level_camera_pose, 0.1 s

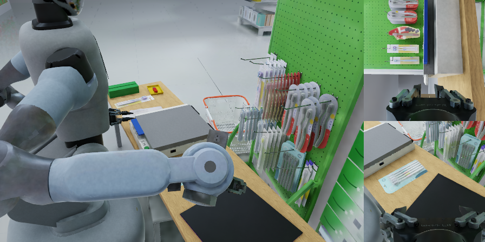R 102 547 526, 20 77 61, 95 1 -32, 103. L -255 722 1165, 99 1 15, -1 100 0, 27. Camera 1229, 0 54 84, 100 0 0
R525637381520577561595501468103 L436680541599501515499600500027

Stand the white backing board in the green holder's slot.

L442680542599501515499600499026
